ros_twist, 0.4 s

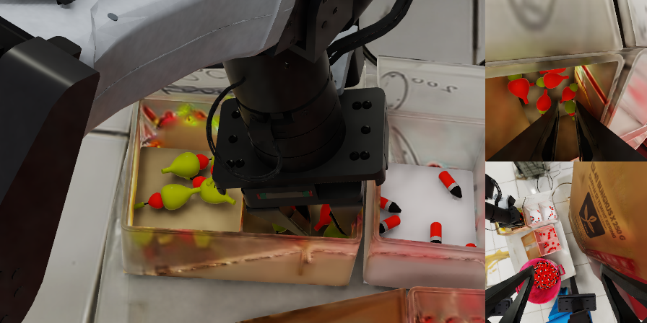R 279 -181 306, 45 -2 -89, -1 -100 1, 98. L 453 40 27, 5 -28 -96, 20 -94 28, 24. Camera 0 -3 703, 57 13 -81, 30 -95 6

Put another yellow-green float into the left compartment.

right_twist: {linear: {x: 0.000, y: 0.000, z: 0.000}, angular: {x: 0.00, y: 0.00, z: 0.00}}
right_gripper: {position: 0.098}
left_twist: {linear: {x: 0.002, y: -0.001, z: 0.002}, angular: {x: 0.00, y: -0.01, z: -0.01}}
left_gripper: {position: 0.016}
